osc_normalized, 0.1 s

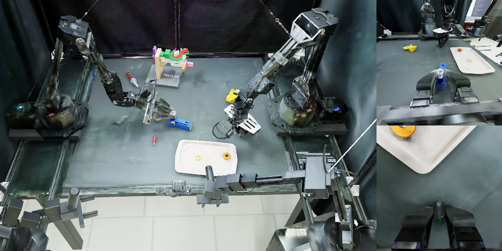R -74 -245 18, 3 -4 -100, 79 62 0, 8. L -7 28 67, -14 -96 -24, -99 13 3, 17. Camera -883 -16 1017, 65 -2 -76, -2 -100 0

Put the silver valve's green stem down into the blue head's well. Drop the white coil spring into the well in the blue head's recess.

[0.000, 0.000, 0.000, 0.000, 0.000, 0.000, 1.00, -0.002, 0.007, -0.011, 0.019, -0.001, 0.008, 0.91]
